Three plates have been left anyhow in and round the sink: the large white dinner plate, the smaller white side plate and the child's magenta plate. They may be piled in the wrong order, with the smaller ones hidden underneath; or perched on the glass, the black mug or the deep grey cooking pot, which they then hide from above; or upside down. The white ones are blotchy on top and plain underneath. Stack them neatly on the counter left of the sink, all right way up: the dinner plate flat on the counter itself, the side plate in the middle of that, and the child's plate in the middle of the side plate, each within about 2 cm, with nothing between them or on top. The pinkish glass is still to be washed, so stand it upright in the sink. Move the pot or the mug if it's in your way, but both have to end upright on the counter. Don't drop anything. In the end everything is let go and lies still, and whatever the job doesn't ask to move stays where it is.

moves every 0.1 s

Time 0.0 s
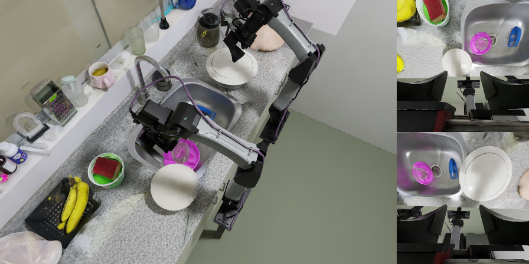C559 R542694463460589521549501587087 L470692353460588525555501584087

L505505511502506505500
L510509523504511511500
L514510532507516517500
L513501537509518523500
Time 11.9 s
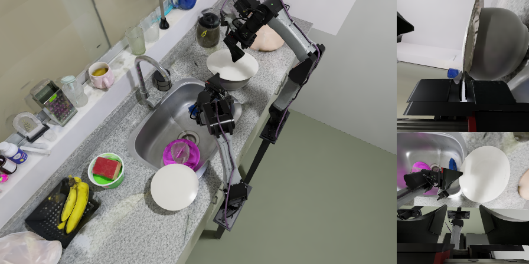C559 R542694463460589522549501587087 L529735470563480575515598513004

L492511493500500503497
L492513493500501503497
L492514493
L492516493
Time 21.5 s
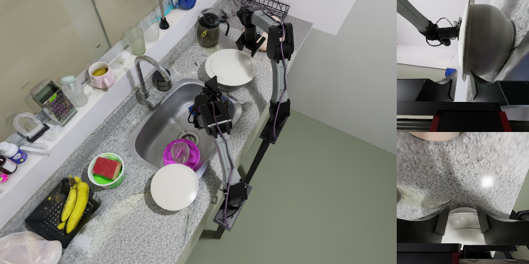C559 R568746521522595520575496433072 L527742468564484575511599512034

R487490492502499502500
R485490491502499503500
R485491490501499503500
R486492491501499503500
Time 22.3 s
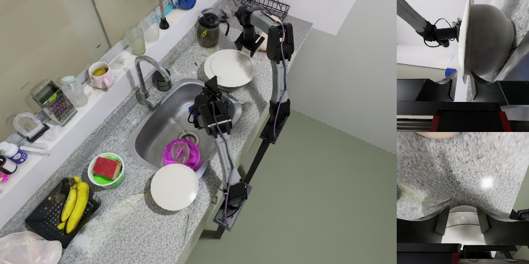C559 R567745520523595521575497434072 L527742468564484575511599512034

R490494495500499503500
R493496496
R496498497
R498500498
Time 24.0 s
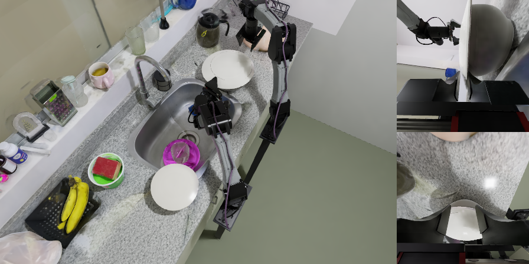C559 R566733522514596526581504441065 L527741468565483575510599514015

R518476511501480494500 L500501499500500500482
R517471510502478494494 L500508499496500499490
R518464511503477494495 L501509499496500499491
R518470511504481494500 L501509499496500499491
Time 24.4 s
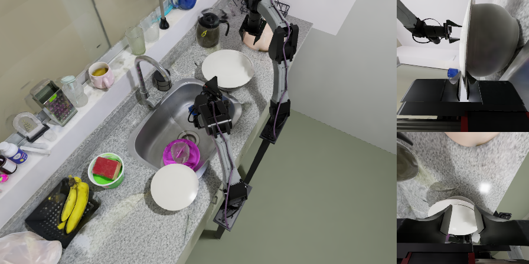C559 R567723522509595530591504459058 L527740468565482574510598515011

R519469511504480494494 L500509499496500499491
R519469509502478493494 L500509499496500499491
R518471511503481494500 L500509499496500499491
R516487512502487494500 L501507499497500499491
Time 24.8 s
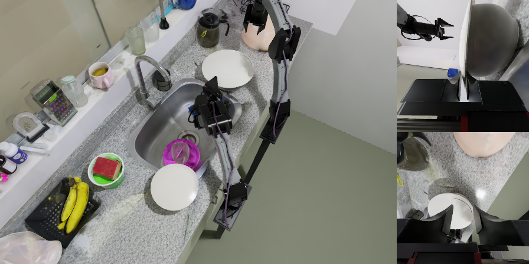C559 R568710522504593537597505476053 L527740468564482574510598515011

R515506508498493494500 L501507500497500499491
R514511510498496494500 L501498500497501499491
R513510514500498495500 L501490501497501499491
R513509516501499495500 L502480501498501498491
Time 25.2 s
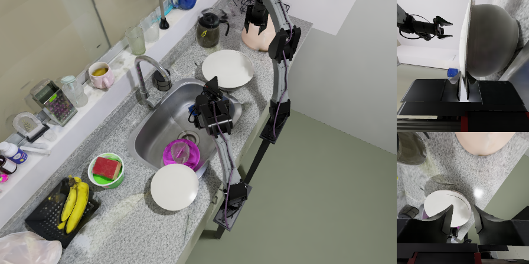C559 R569710520504594534598503481053 L527740468564483575510598514011

R512509516501500495500 L502471502500501497491
R510507515501500496500 L501463502503501496491
R507501511503500497500 L500455503505500496491
R505496507504500498500 L499460502505500496492
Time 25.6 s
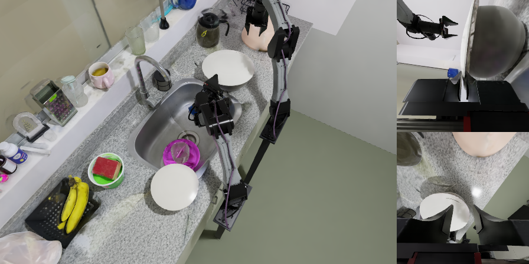C559 R571714523506595532598500482053 L527735468564483575512598513008

R504494504504501498500 L500458502506500496493
R502495504503501499500 L500457502506500495494
R501495503503501500500 L499456502507500495495
R500495503 L499458502507500496495
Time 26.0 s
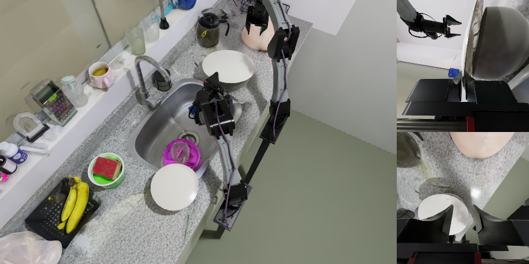C559 R572713524508594533598499482053 L528732468564481575515598512005

R500496502 L499457502508500497496
R500497500 L499456502509500498496
R500497500 L500453502509500498496
R499497500 L500450502510500498496
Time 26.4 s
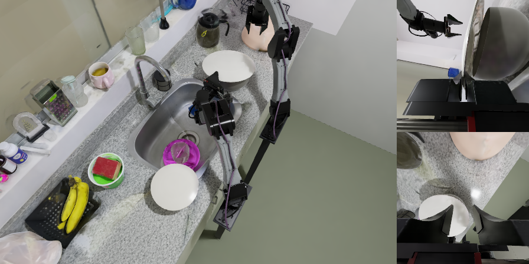C559 R572713524507594534598499481053 L528731469563481575517598511005

R500497499 L500448502511500498497
R500498499 L500447501512500498497
R500498498 L500446501512499499497
R500498498 L500446500513499500497
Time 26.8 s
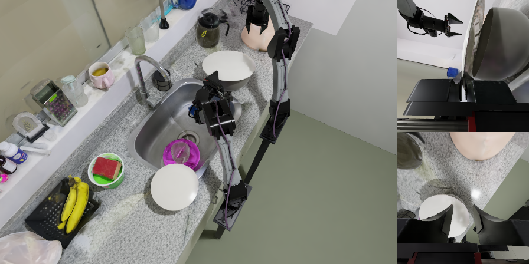C559 R572713524507594534598499481053 L528730469563481575519598509005

R500498498 L501447500513499500497
R500499498 L501448500514499501497
R500499498 L501448500514499501497
L501448499514499501497
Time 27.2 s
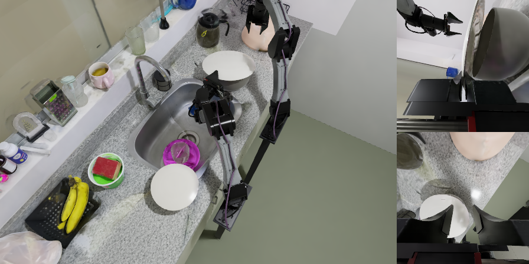C559 R572712524507593535598499481053 L528729469563481575520598508004

L501449499515499501497
R499503500 L500455498514499502497
R499504500 L499459497516498503497
R499504500 L499460496516497505497
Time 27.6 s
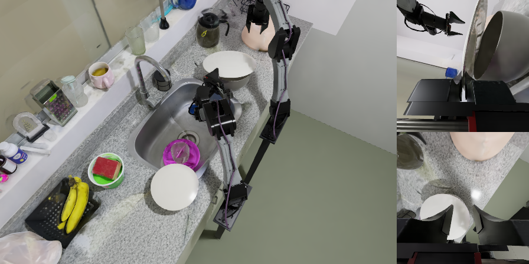C559 R572712524507593535598500481053 L528727470563480575524597505004

R499504500 L499462495516497505497
R499504500 L499464494516497505497
R499504500 L498469495515497505497
R500504500 L498476495513497504497
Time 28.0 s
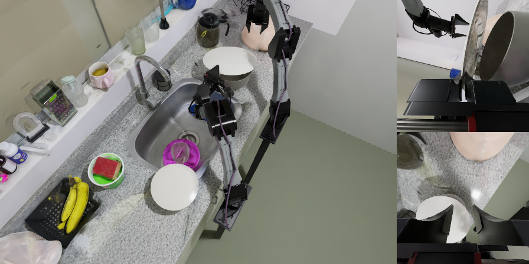C559 R572712524507593535598500481053 L528721470563477574522597511004

R499504500 L498483495511498503497
R499503500 L499489496508498503497
R499502500 L499491496507499502497
R499502500 L500491496507499502497
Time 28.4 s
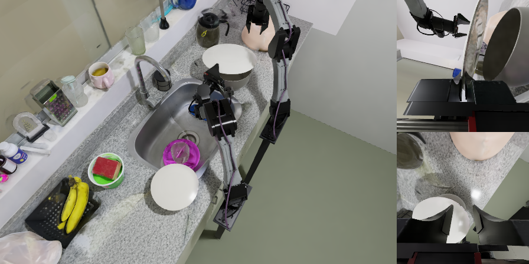C559 R572712524507593535598499481053 L528720470562476574521597514004

R499502500 L500491495506500502497
R499502500 L500492495506500502497
R499502500 L501492495506500502497
R499502500 L501492495506500502497
R500502500 L501492495506500502497
R499502500 L501491495506500502497
L501491495506500502497
L501491495506500502497
L501491495506500502497
L499488492505498502497
L498484489505496502497
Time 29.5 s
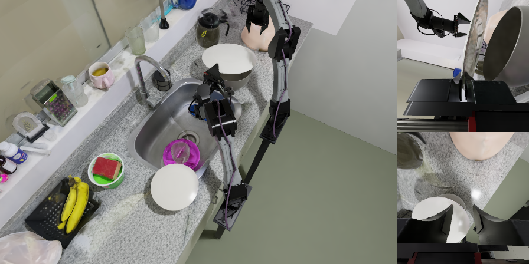C559 R572712524507593535598499481053 L528720470562476575520597515004

L496479483503492502497
L494474478501488503497
L491469474499484504497
L489473474496481504497
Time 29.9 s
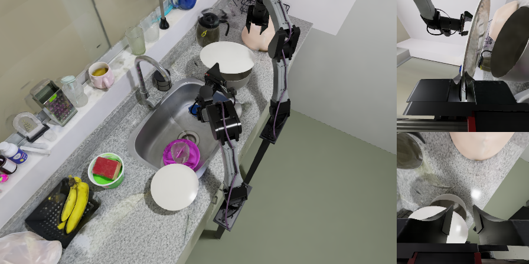C559 R572712524507594535598499481053 L526710463555474580514597521005

L487483475491479503497
L488496477487479502497
L491507478482479501497
L495513478480480500497
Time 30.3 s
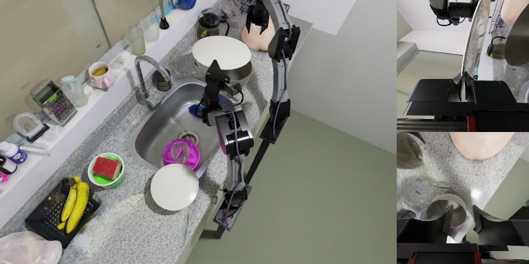C559 R572712524507594534598499481053 L523697454536477590506597523005

L497515475479480499497
L497512472480481499497
L496511468480481498497
L496510466481481497497
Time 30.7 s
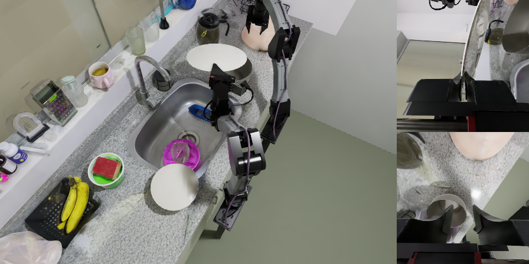C559 R572712524507594534598499481053 L521693444515488598503599512005

L495513464481481495497
L495517464480482493497
L494523466479483492497
L493528467478484490497
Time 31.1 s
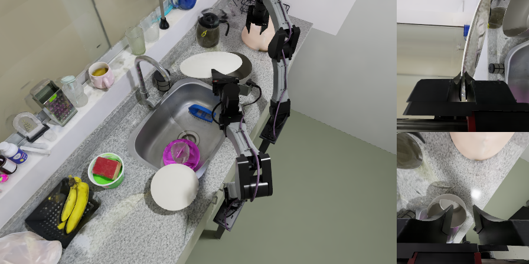C559 R572712524507594534598499481053 L519688432492499600505600502005

L493533470477484488497
L493533473477485487497
L494529476478485487497
L493520477480485487497
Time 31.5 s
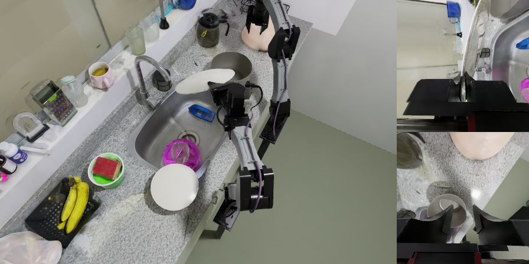C559 R572712524507594534598499481053 L515696422474520594515597484005

L493513479482485487497
L493511479483485487497
L492513481482484487497
L492519482480484487497
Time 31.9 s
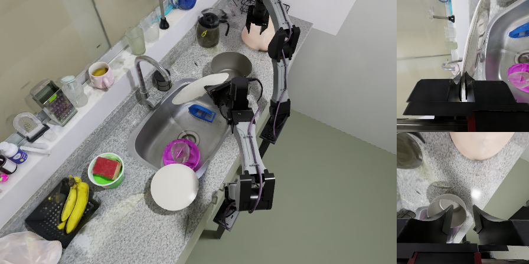C559 R572712524507594534598499481053 L511693416460532586527594478005

L491527484477483486497
L491536487474482485497
L490543487473481483497
L488545484473480483497
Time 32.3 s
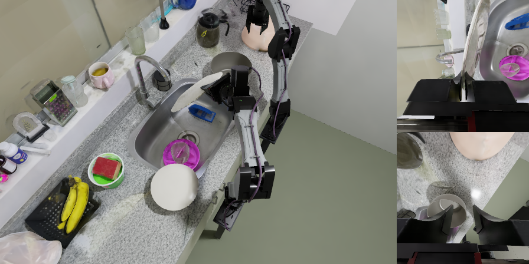C559 R572712524507594534598499481053 L508692415451546574541587473005

L486543480474478482497
L483541477475476482497
L481539474477475481497
L481541472478474481497
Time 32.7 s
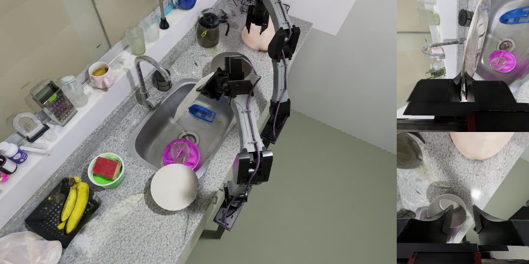C559 R572712524507594534598499481053 L502693414446559560559577476005

R493502488 L482543469479474480497
R485504476500499501500 L484544468479474479497
R479502466502498502500 L486545466480474478497
R473488465508497503500 L489545465481474476497
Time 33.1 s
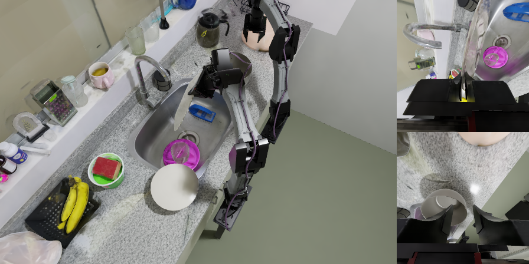C559 R568720515508596526598496483053 L494694412442568546573568491005

R473481468511498505500 L492546463483475475497
R475484469511499504500 L494546462484476473497
R477490469509499503500 L497547461484476472497
R477494469507499503500 L498546461485476471497
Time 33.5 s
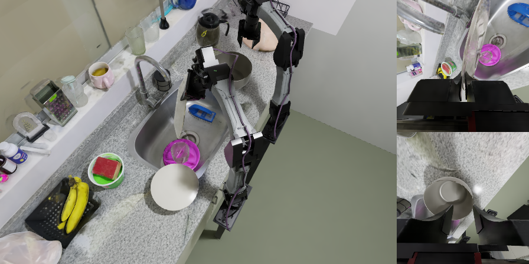C559 R559719503503595530599501487053 L486696407444575535582556510005

R478493469508499502500 L501547461486476471497
R479492469508500502500 L503547460487476470497
R480492468508499502500 L505546459488476469497
R480492469508499502500 L506545458489476468497
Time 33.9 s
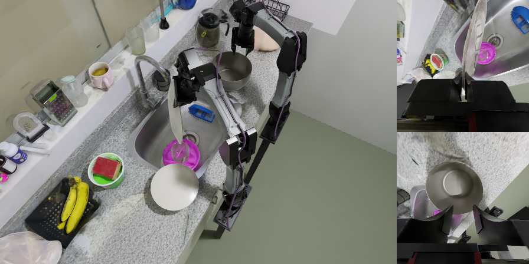C559 R550720492500595531600503492053 L478699402448581527585543532004

R481494469507498501495 L509544458491477467497
R480495469507498501495 L512543460492477466497
R480497469507497501494 L515542461494478465497
R481498469507497501500 L516541462495478464497
